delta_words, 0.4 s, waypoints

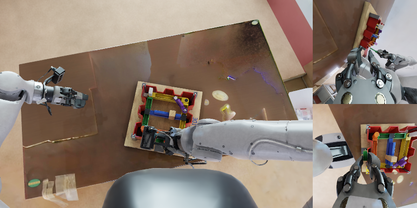R 19 819 102, -49 86 10, 18 -1 98, 11. L -275 833 264, 83 55 4, 52 -81 27, 15. Camera 1005, 0 96 28, 100 0 0

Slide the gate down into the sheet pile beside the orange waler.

R right 1 down 14 away 3 tipaway 0 close 11 L left 2 down 1 tipaway 0 open 1
